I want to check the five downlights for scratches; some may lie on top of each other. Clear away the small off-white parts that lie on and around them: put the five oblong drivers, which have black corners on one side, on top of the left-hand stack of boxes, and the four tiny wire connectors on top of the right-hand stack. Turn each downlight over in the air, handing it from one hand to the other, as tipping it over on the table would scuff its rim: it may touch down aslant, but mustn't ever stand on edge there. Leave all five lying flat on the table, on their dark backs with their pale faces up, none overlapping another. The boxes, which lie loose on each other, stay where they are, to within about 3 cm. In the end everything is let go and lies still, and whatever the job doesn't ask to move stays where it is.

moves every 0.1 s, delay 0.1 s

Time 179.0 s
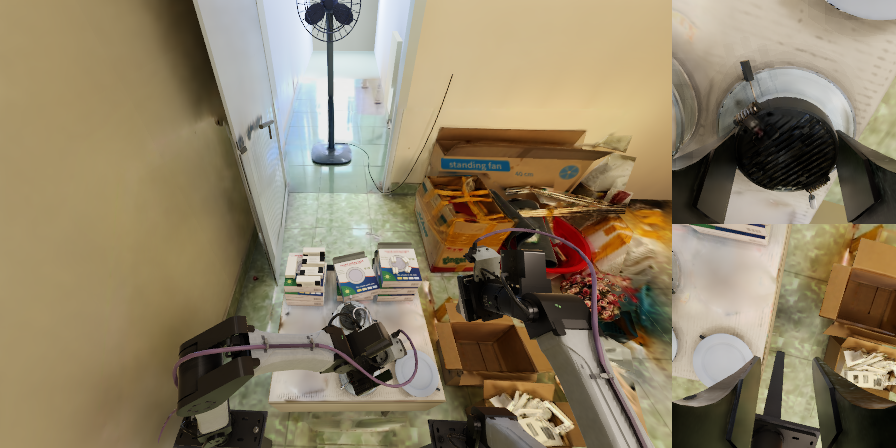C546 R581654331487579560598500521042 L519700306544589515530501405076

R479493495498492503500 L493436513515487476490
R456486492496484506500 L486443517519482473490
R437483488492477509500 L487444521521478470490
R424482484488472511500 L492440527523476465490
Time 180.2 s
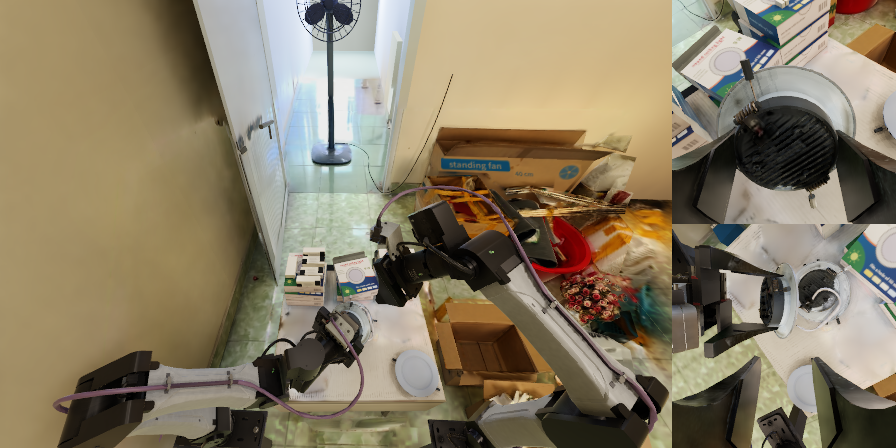C546 R522633327436573522555523580042 L509666324562517576575516435076

R487518495489494497500 L495454514512493477490
R497515492491497497500 L493462509509495482490
R499510491493498497500 L492471507506496487490
R500508492494498497500 L492482505504497491490
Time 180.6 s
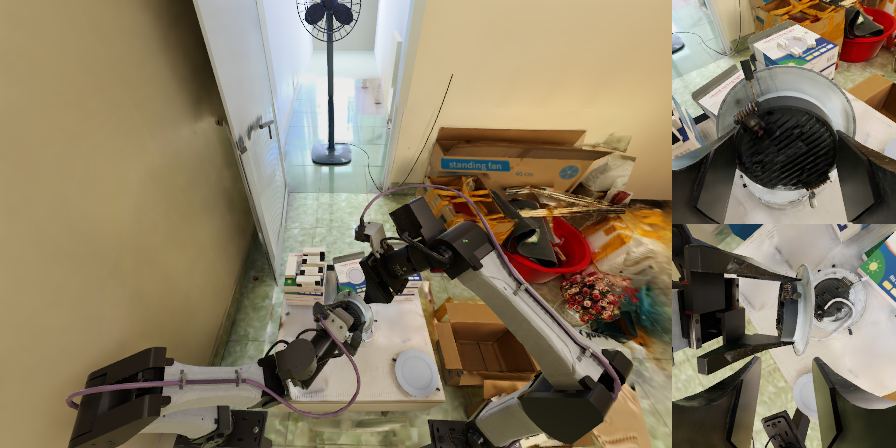C546 R517635328436575515551527582042 L510657327560499580579510440076

R500508492494498498500 L493487505503497493490
R500508493495498498500 L493488504502497494490
R500509493495498498500 L493489504502497494490
R500509493495498498500 L493489504502497494490
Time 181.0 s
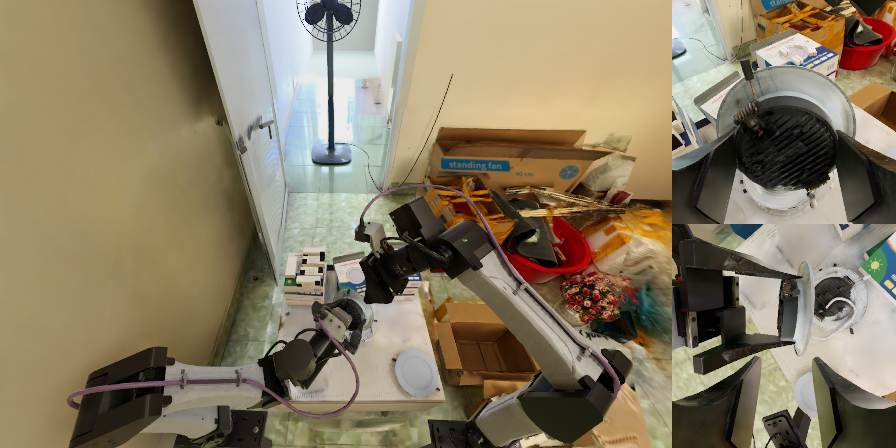C546 R517635327436575515551528582042 L510656327560497580580510441076

R500509493495498498500 L493489504502498494490
R500509493495498498500 L493490503502498495490
R500509493495498497500 L493490503501498495490
R500509493495498497500 L493491503501498495490
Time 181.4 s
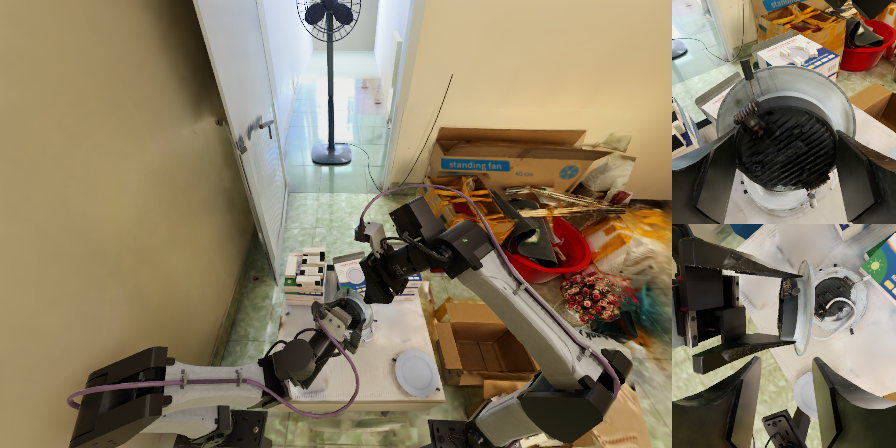C546 R517635327435575515551528582042 L510656328559497581580509441076

R500508493495499498500 L494491503501498495490
R500507494495499498500 L494491503501498495490
R500507494496499498500 L494491503501498495490
R500507494496499498500 L493490503501498495490
R500507494496499498500 L493491503501498495490
R500507494496499498500 L494491503501498495490
R500507494496499498500 L494491502502498495490
R500507495496499498500 L494490502502499495490
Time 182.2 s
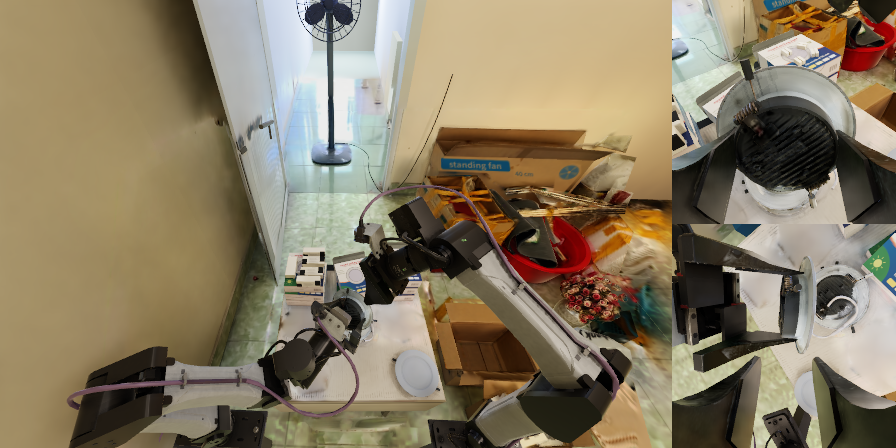C546 R517636327436576513550528582042 L510656328559497581581509442076

R500506496496499498500 L495491502501499495490
R500505498 L495491502501499496490
R500503498 L496491502501499496490
L496491502501499496490
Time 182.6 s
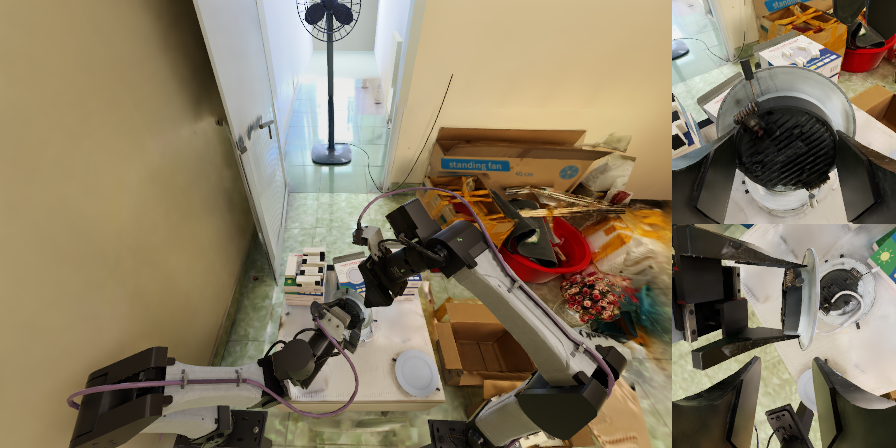C546 R517637326437577511550530581042 L510656328559496581581509442076

L496491502501499496490
L496491502501499496490
R499506501498500499500 L496491502501499496490
R497512504497500498500 L496491501501499496490
R495521507494500496500 L497491500501500496490
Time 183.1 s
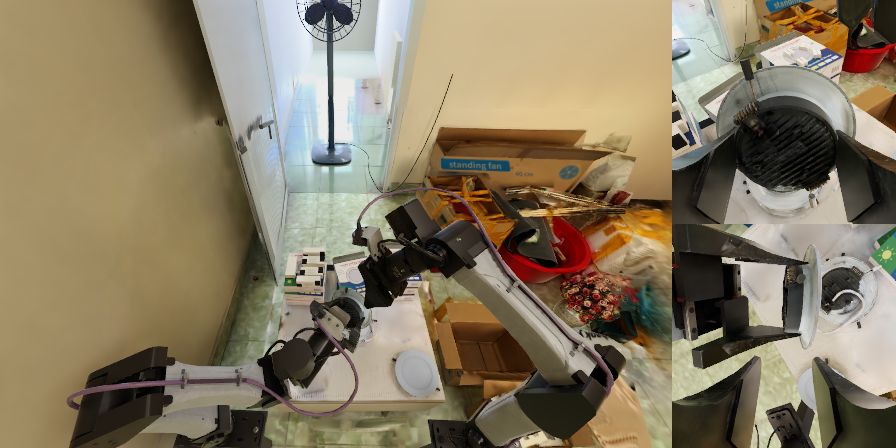C546 R517638326437577510550530581042 L509656328558496581581509442076

R494528509492500495500 L497492500501500496490
R494531509491500494500 L498494500501500497490
R494531509491500494500 L498495499
R496525507493500495500 L499496499
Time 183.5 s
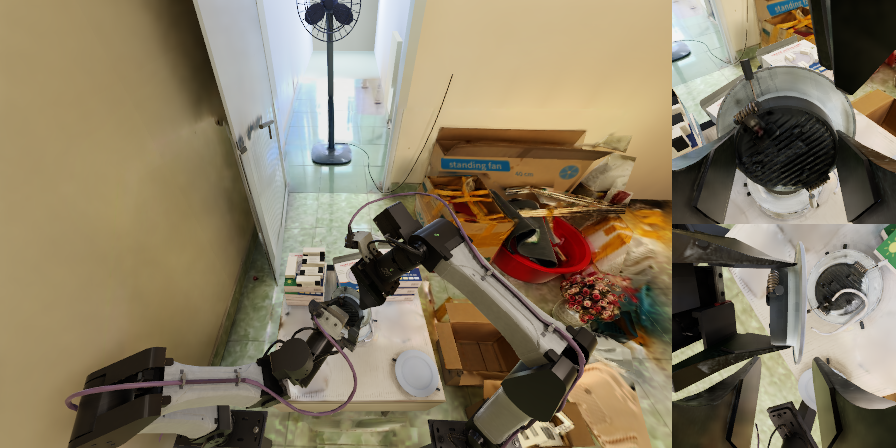C546 R515646328442581504552534578042 L509655329558495581582508443076

R497520505495500496500 L499496499
R499510502497500498500 L499496499
R500505501 L499496499
R500503500499500500460 L499497499
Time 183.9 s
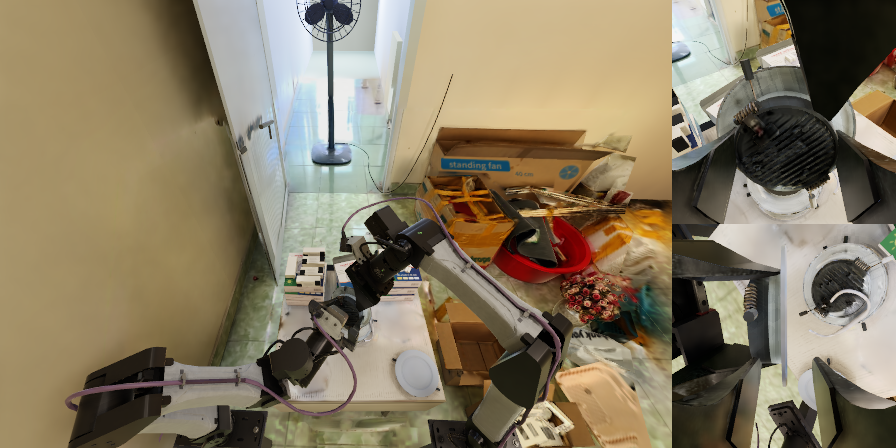C546 R514651330445584499554536576042 L509654329558494581582508443076

R500503500499500500460 L499497499
R500503500499500499479 L499497499
R500503500 L499496499
R500503500 L499496499
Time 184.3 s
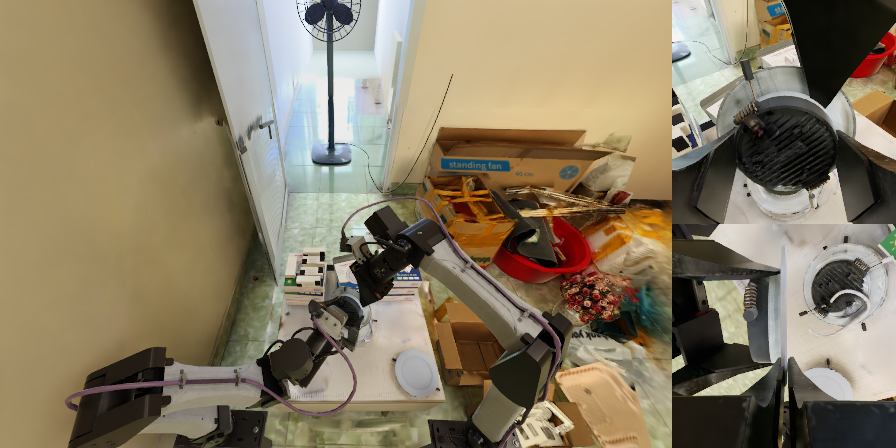C546 R514651330445584499553536577003 L509654329558494582582508443076

R500502500 L499497499
R500502500 L499497499500500499514
R500502500 L499496499500500499512
R500502500 L499496499501500499511
L500498499
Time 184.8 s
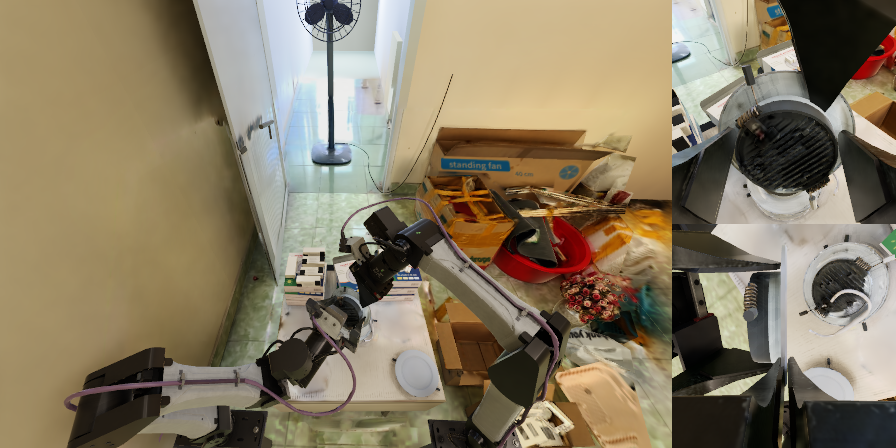C546 R514652330446584498553536576003 L509654328558493582582507443086

hold
L500502500
L496499492
L492496485499501502500
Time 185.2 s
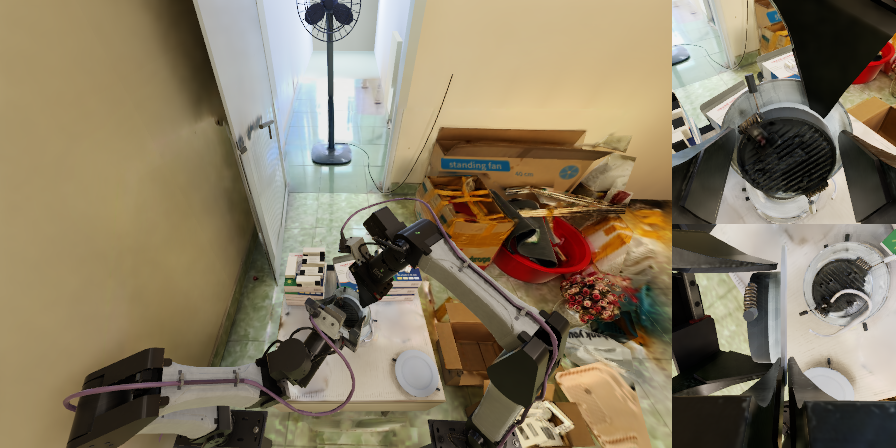C546 R514652330446584498553536576003 L508652328557492582582506443086

L483493476
L478496470498501505500
L471500483492498507500
L466502499487495509500
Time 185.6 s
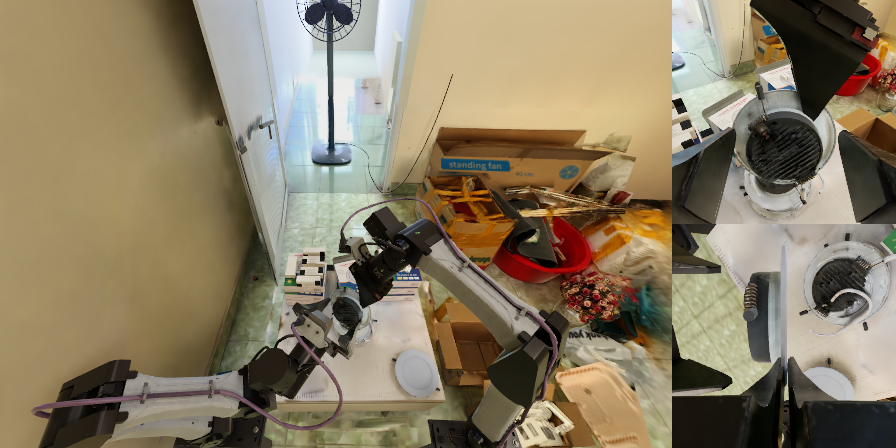C546 R514652329446584498553536576003 L504644321558486580581500441086

R502502509504500501499 L462512508482495513500
R504505517507500501499 L461517511479495516500
R493499510520496500499 L456525510476496519500
R481493502533491500499 L453532507473498521500
